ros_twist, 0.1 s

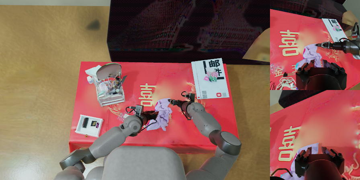R 587 -257 27, 49 39 -78, 5 -90 -42, 34. L 452 -137 170, 47 -51 -72, -28 -86 43, 26. Camera 63 -20 1426, 39 2 -92, 3 -100 -1

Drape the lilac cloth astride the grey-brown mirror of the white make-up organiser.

right_twist: {linear: {x: -0.010, y: -0.001, z: 0.038}, angular: {x: 0.01, y: -0.02, z: 0.01}}
right_gripper: {position: 0.048}
left_twist: {linear: {x: 0.025, y: 0.016, z: -0.007}, angular: {x: 0.07, y: -0.05, z: -0.03}}
left_gripper: {position: 0.048}
